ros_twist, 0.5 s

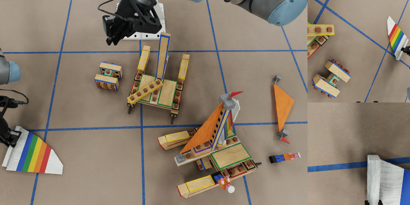R 657 -515 30, 25 -7 -97, 12 99 -4, 15. L 397 -96 302, 13 -53 -84, 40 -75 53, 22. Camera 851 -9 816, -41 6 -91, 5 100 5

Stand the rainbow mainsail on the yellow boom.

right_twist: {linear: {x: -0.006, y: 0.009, z: 0.050}, angular: {x: 0.02, y: -0.02, z: -0.03}}
right_gripper: {position: 0.000}
left_twist: {linear: {x: 0.001, y: 0.000, z: 0.001}, angular: {x: 0.01, y: -0.01, z: 0.01}}
left_gripper: {position: 0.020}
